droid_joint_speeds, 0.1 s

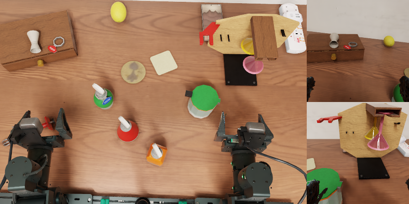R joints 0 2 0 -4 3 -5, 247 -262 174, 99 -5 -10, -4 -100 8, 95. L joints 5 1 1 -6 2 -5, 242 275 172, 99 9 -11, 10 -99 9, 95. Camera 47 -26 869, 32 1 -95, 3 -100 0

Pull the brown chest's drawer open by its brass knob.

[-0.73, 1.79, -0.04, 1.87, -0.78, -0.08, 0.00, 0.22, 1.43, 0.21, 0.92, 0.16, 0.05, 0.00]
